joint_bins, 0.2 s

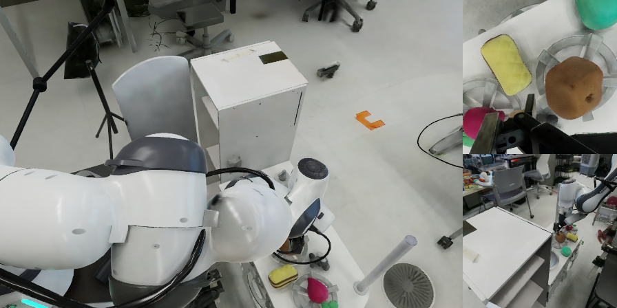R joints -35 74 34 -90 -63 141 52, 617 -23 105, -3 -1 -100, 32 95 -2, 89. Camera 312 -354 1029, 21 58 -78, 94 -34 0

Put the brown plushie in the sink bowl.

129 134 127 133 127 130 126 254
